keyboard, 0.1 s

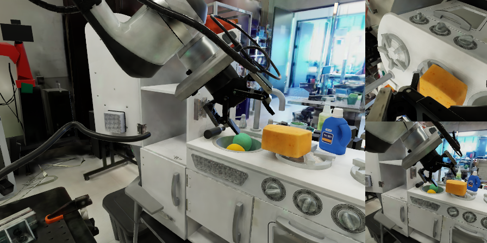R 164 137 486, 63 77 -10, -68 61 41, 87. Camera 253, 0 26 97, 100 0 0

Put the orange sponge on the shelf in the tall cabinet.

> d3 f5 w6 k1 q3 l3
